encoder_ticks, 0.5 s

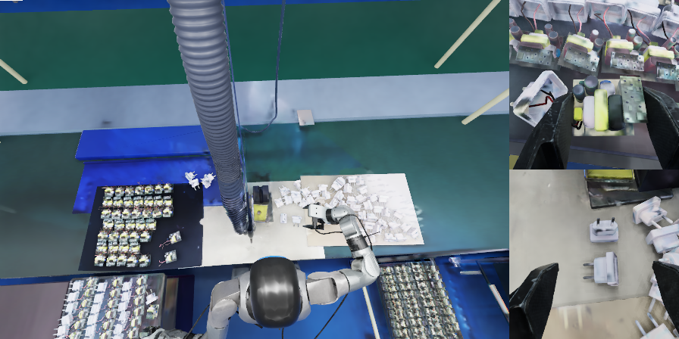R joints -19 -66 13 -3 27 15 73, 250 -171 107, 11 70 -70, 99 -17 -1, 69. L joints 42 19 52 29 -69 6 6, -163 496 -33, -6 78 -62, 99 12 5, 47. Camera 67 52 1064, 39 -3 -92, -6 -100 0
1834,1298,2195,2011,2350,2214,2875,69,2522,2263,2640,2383,1261,2118,2114,47

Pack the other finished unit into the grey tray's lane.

1834,1298,2195,2011,2350,2214,2875,70,2453,2279,2620,2485,1305,2062,2113,1
